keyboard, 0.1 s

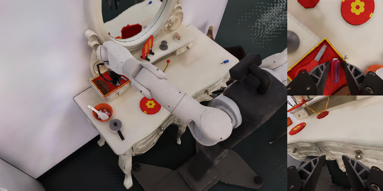R 404 1205 744, -77 57 28, 54 37 75, 41. L -143 1111 772, 10 100 0, -4 0 -100, 28. Camera 1357, 0 85 52, 100 0 0

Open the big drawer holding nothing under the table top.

R> d9 f20 w18 i5 q1 l3 x1
